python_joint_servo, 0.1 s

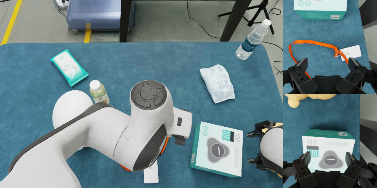R joints -6 -27 -20 -163 1 134 29, 315 -363 185, 2 17 -98, -99 15 0, 73. L joints -20 -6 -21 -145 -17 143 28, 345 -71 188, -2 -16 -99, -98 18 -1, 85. Camera 198 -9 861, 40 1 -91, 3 -100 0
right.servo_j([-0.109, -0.473, -0.349, -2.844, 0.023, 2.346, 0.501])
right.gripper.move(0.073)
left.servo_j([-0.346, -0.112, -0.369, -2.529, -0.295, 2.492, 0.488])
left.gripper.move(0.085)

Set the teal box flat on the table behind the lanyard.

right.servo_j([-0.103, -0.406, -0.411, -2.853, 0.056, 2.412, 0.423])
left.servo_j([-0.368, 0.031, -0.398, -2.456, -0.291, 2.572, 0.438])
